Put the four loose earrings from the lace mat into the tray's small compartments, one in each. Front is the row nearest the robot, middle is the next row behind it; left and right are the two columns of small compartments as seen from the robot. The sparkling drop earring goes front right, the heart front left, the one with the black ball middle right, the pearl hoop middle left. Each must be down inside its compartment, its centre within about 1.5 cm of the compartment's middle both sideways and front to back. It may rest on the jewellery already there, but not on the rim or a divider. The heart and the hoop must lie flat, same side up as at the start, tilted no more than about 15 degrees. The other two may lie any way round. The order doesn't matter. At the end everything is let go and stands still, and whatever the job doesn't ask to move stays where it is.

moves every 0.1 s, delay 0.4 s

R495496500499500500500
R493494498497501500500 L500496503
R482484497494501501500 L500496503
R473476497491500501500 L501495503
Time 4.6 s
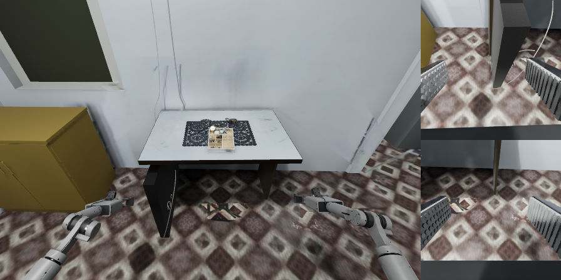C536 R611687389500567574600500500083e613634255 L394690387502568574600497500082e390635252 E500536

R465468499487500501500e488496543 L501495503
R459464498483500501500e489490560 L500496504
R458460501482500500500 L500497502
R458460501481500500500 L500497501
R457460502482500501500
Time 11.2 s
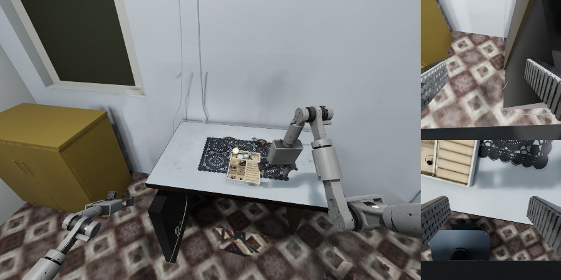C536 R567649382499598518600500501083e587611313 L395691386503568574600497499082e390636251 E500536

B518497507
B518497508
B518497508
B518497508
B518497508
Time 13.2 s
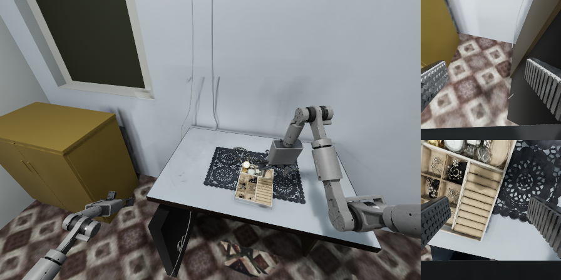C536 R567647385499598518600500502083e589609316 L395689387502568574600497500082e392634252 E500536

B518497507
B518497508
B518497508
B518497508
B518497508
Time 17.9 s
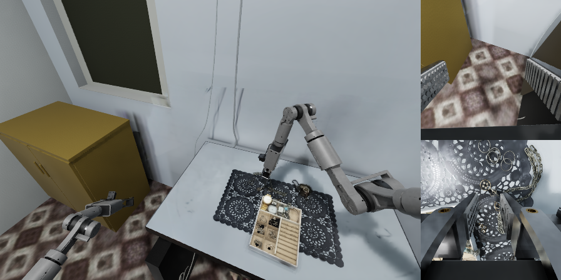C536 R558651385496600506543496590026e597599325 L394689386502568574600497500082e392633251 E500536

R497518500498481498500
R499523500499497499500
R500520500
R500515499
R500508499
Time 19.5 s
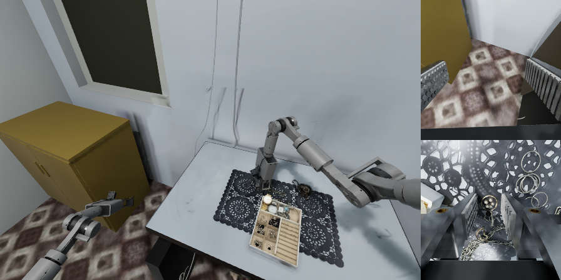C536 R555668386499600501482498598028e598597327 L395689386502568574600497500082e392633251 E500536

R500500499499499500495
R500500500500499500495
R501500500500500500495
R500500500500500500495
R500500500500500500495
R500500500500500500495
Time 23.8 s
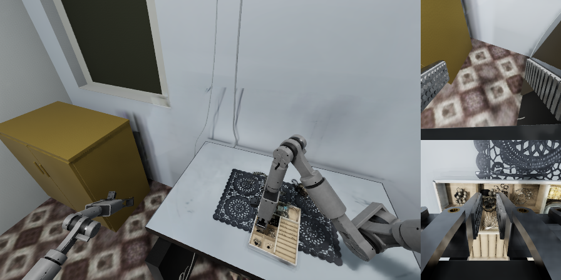C536 R545658338499600501541499591016e596617305 L394689386502568574600497500082e392633251 E500536

R500509501
R500506499
R500501499e506498503
Re505497504
hold
hold
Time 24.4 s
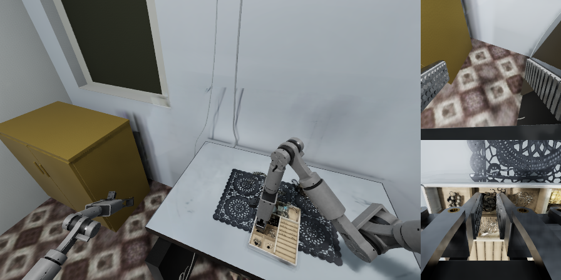C536 R545662339500600501541499591016e596618304 L394689386502568574600497500082e392633251 E500536

hold
R500500500500501500514
R501500500500500500510
R500500500500500500507
hold
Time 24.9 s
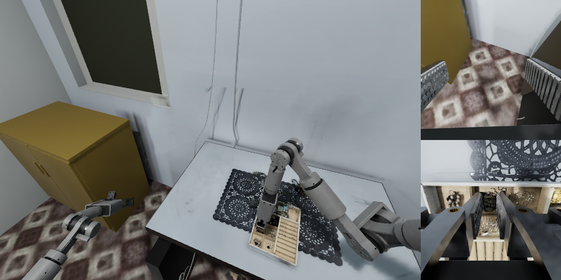C536 R546662339500600501541499591016e598617305 L395689386502568574600497500082e392633251 E500536

hold
hold
hold
hold
hold
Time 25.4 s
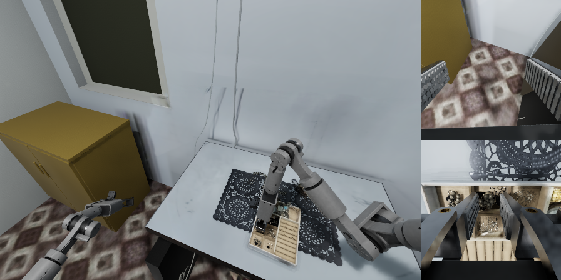C536 R546662339500600501541499591026e598617305 L395689386502568574600497500082e392633251 E500536

hold
R501494501500500500495
R501489502500500500495
R502480509500496500500
R504472516500492500500
R510482535501486500500
R515495551501480500500
R519499555500478500500
R518499554500477500500
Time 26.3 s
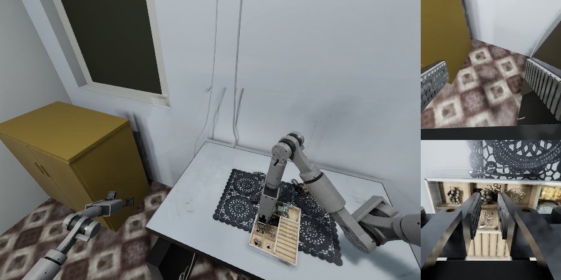C536 R547656341501600500537499593020e598614310 L395689386502568574600497500082e392633251 E500536

R519498554500478499500
R518498554500478499500
R516504547500483500500
R513509540500488500500
R507517522500495500500
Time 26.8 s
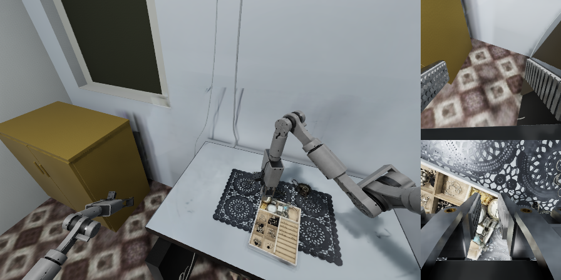C536 R555654371500600501492499600020e605599325 L395689386502568574600497500082e392633251 E500536

R503522506
R500519500
R500515498
R500507499
hold
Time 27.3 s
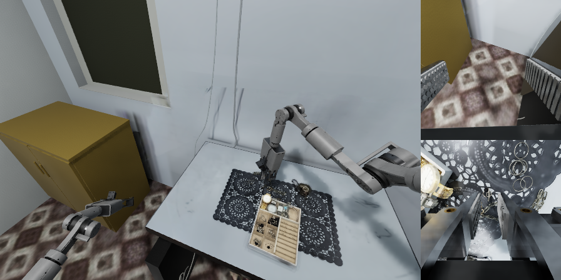C536 R560659388499600502473498596020e605589331 L395689386502568574600497500082e392633251 E500536

hold
hold
R499503500499499499506
R499506499499499499506
R498507499500500500505
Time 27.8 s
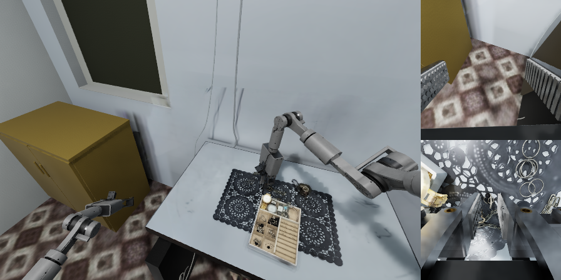C536 R559664388499600501474499596020e604592330 L395689386502568574600497500082e392633251 E500536

R499509499
R500508499
R500506500
R500503500
hold
hold
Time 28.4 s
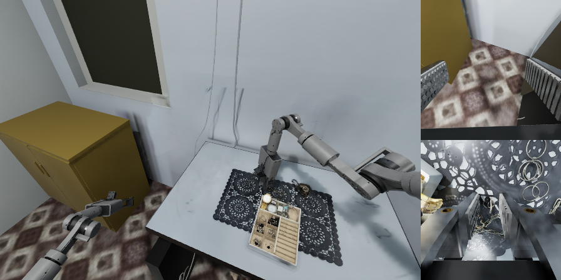C536 R559668388500600501473499596024e603592330 L395689386502568574600497500082e392633251 E500536

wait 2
R500500500500500499495
R500500500500500499495
R499500500500500500495
R500500500500500500495
R500500500500500500495
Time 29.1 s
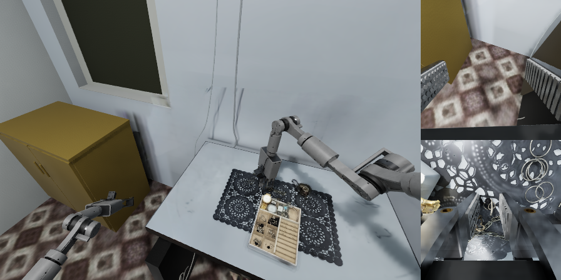C536 R559669388500600500473500596023e603593329 L395689386502568574600497500082e392633251 E500536

R500500500500500500495
R500500500500500500495
R500500500500500500495
R500500500500500500495
R500500500500500500495
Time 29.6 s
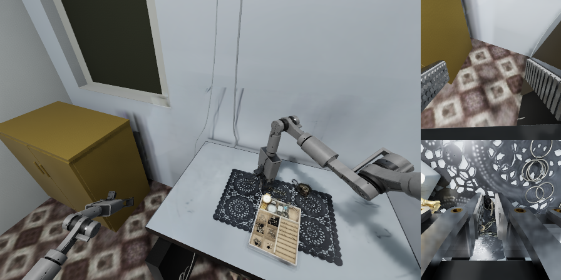C536 R559669388500600500473500596013e603592329 L395689386502568574600497500082e392633251 E500536

R500500500500500500495
R500500500500500500509
hold
hold
hold
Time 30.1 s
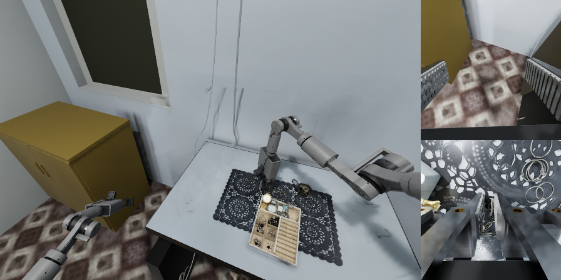C536 R559669388500600500473500596011e603592329 L395689386502568574600497500082e392633251 E500536

R501494501
R501488502
R500475502
R500463502500501500500
R498467485501508500500
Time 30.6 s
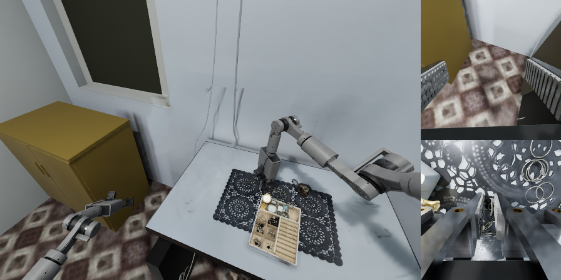C536 R559669387500600500473500596011e603592330 L395689386502568574600497500082e392633251 E500536

R496474467501513500500
R494486457500516500500
R493494452501519501500
R493497449501520501500
R493497448500521500500
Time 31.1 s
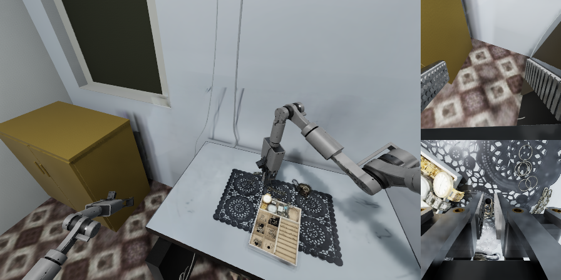C536 R559654383501600501482500598011e605591330 L395689386502568574600497500082e392633251 E500536

R492496449500520500500
R492496449500519501500
R492500453500515501500
R492504457501511501500
R495513474500505500500
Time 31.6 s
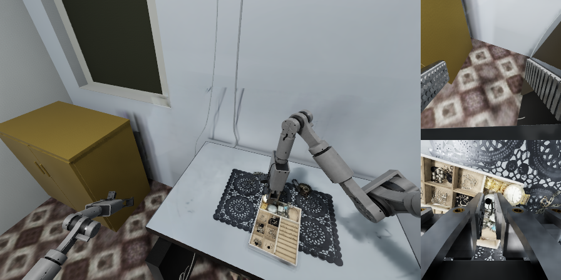C536 R556650353501600500525499597011e605606318 L395689386502568574600497500082e392633251 E500536

R498522490
R500519497e512504493
R501515498e512501497
R502508500
hold
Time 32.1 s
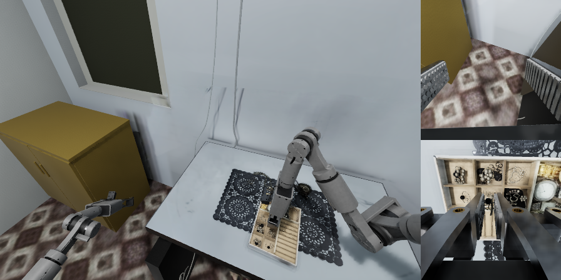C536 R553653336500600501541499591011e602615308 L395689386502568574600497500082e392633251 E500536

hold
hold
R502503499501501501500
R503506498
R502510498
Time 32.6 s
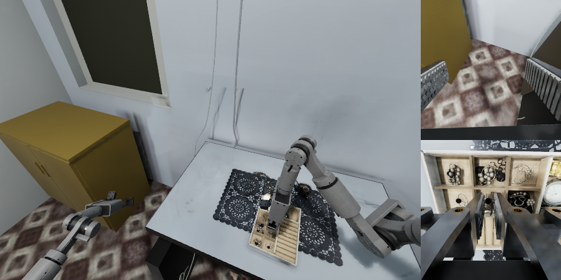C536 R553658335500600501541499591011e606617306 L395689386502568574600497500082e392633251 E500536

R500513500
R501510499
R501507499e508498501
R500504500e507497503
hold
hold
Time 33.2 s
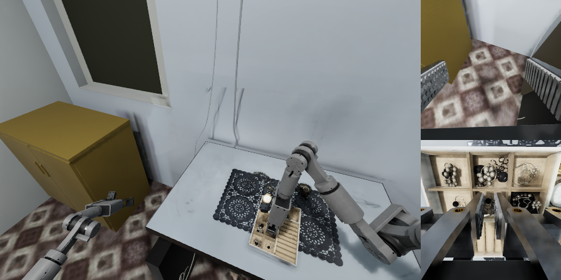C536 R554663335499600501542499591011e608618304 L394689386502568574600497500082e392633251 E500536

hold
R500499500500501500514
R500500500500501500508
hold
hold
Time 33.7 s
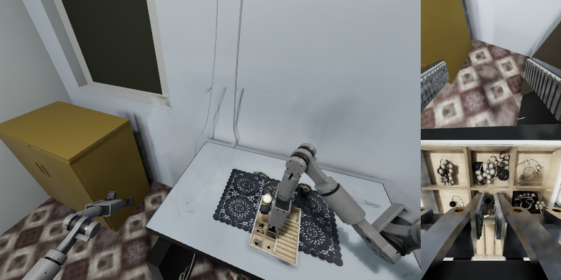C536 R554664335500600502542499591011e609618304 L395689386502568574600497500082e392633251 E500536

hold
hold
hold
hold
hold
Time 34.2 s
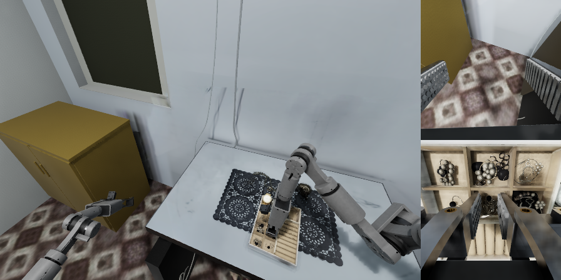C536 R554664335500600502542499591020e609617304 L395689386502568574600497500082e392633251 E500536

hold
R500493501
R501487502
R504475508500497500500
R506464512500494500500
R516475532500489500500
R526489549500483500500e531468529
R532492552500482499500e534465527
R533493552500482499500
R530496549500485499500
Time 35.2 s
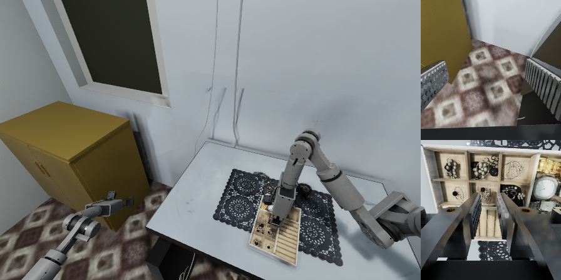C536 R557653339500600500535500594020e610612311 L394689386502568574600497500082e392633251 E500536

R529498545500488499500
R517510527500494500500
R507522510
R502521501
R501516499
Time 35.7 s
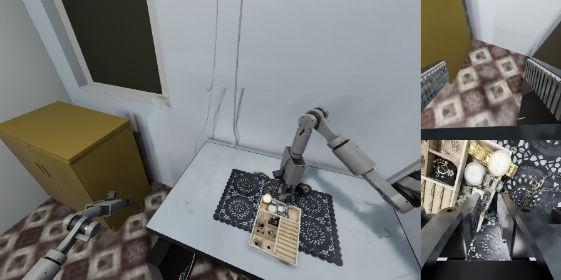C536 R571650367500600500502500600020e622597323 L395689386502568574600497500082e392633251 E500536

R500508500
hold
hold
hold
R499506501500500500506
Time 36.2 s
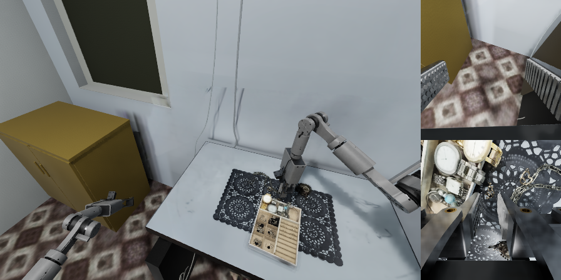C536 R574658372500600500499500600020e624596323 L395689386502568574600497500082e392633251 E500536

R499512502500500500506
R500518501500500500505
R500522500
R500517499
R500511499
R500505499
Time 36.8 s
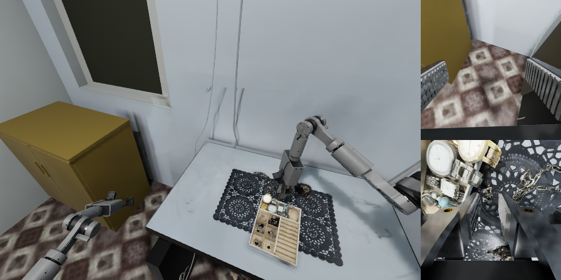C536 R574662373500600501499499600023e624597322 L395689386502568574600497500082e392633251 E500536

hold
hold
hold
R500500500500500500495
R500500500500500500495
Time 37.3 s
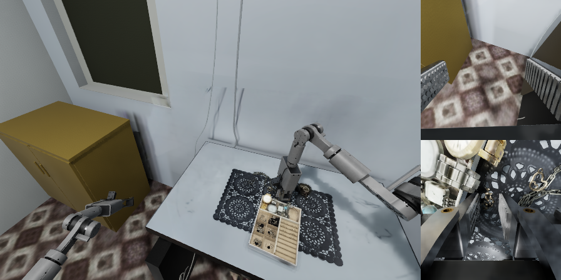C536 R574668372500600500499500600023e623600320 L395689386502568574600497500082e392633251 E500536

R500500500500500500495
R500500500500500500495
R500500500500500500495
R500500500500500500495
R500500500500500500495
R500500500500500500495
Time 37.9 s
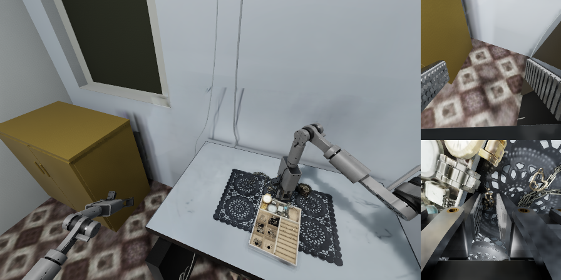C536 R574668372500600500499500600017e623600320 L395689386502568574600497500082e392633251 E500536

R500500500500500500495
R500500500500500500509
hold
hold
hold
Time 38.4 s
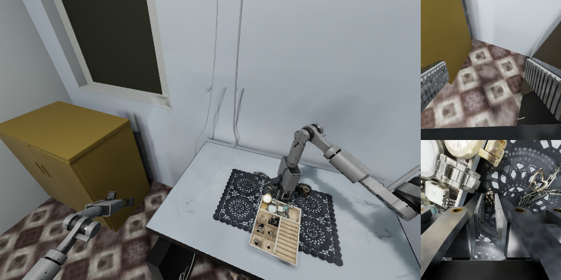C536 R574669372500600500499500600013e623600320 L395689386502568574600497500082e392633251 E500536

R500494501
R501488502
R501474502
R500461502
R490466486501505500500
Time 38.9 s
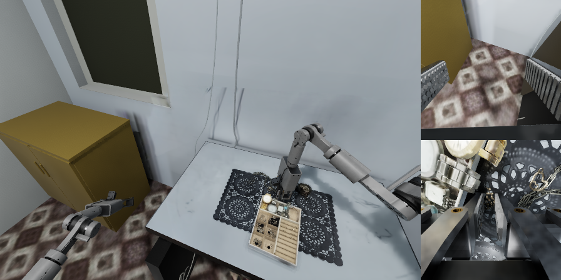C536 R574668372500600500499500600013e623599321 L395689386502568574600497500082e392633251 E500536

R481476469501509500500
R476487459500510501500
R474494455500511501500
R474495454501512500500
R473495454501513500500
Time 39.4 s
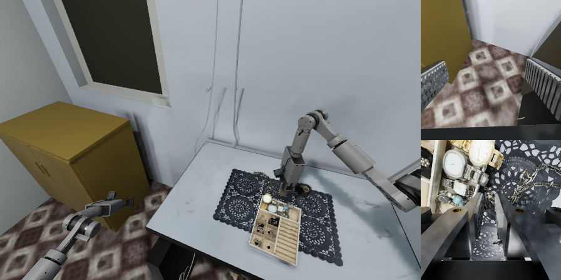C536 R572654368501600501505499600013e622597323 L395689386502568574600497500082e392633251 E500536

R472495454500512501500
R472495453500511501500
R474499456500509501500
R475502459500506501500
R485512475500503500500e495508489
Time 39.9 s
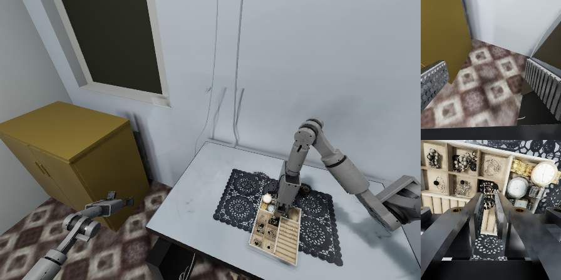C536 R558649340500600501532499595013e612608315 L395689386502568574600497500082e392633251 E500536

R494522490e511504492
R501520497
R501515499
R501508500
R501502499
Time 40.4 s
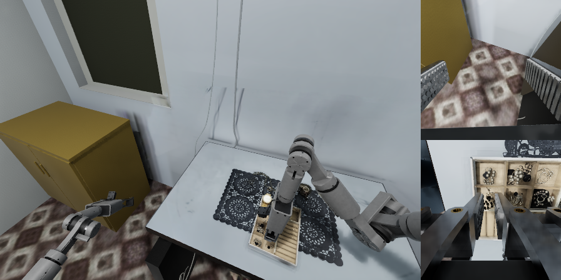C536 R548652324499600501541499591013e603614309 L395689386502568574600497500082e392633251 E500536

hold
hold
R504502499
R508505498
R506511498
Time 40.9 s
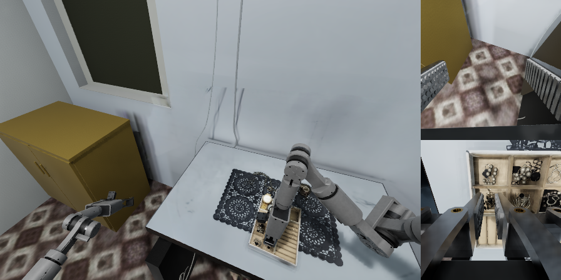C536 R548658324500600501542499591013e606616306 L395689386502568574600497500082e392633251 E500536

R503516499
R502514499e512498499
R501510499e511496502
R501505500
R501501500
hold
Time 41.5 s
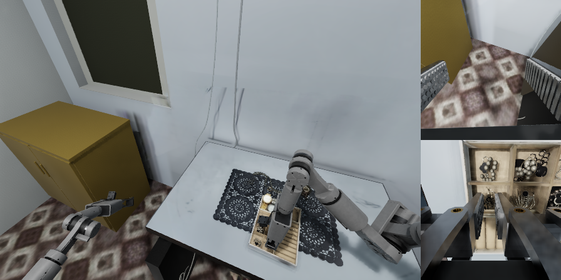C536 R550664323500600501542499591013e610617304 L395689386502568574600497500082e392633251 E500536

hold
hold
R500500500500500501514
R500500500500500501509
R500500500500500500506
hold
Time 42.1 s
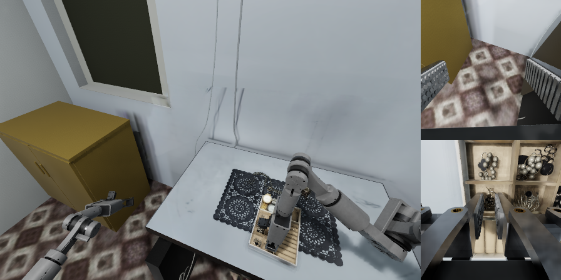C536 R551665323500600501541499591013e612617305 L395689386502568574600497500082e392633251 E500536

hold
hold
hold
hold
hold
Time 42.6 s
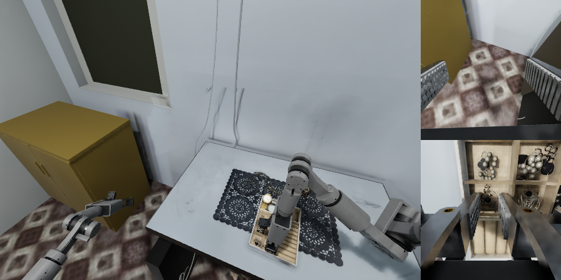C536 R551665323500600501541499591022e612616305 L395689386502568574600497500082e392633251 E500536

hold
R501493501
R501487502
R501475507
R502464510
R508476533502498499500e507475528
R513492553502496499500e519471528
R519498558502496498500
R518499557502495498500
R518499556502495499500
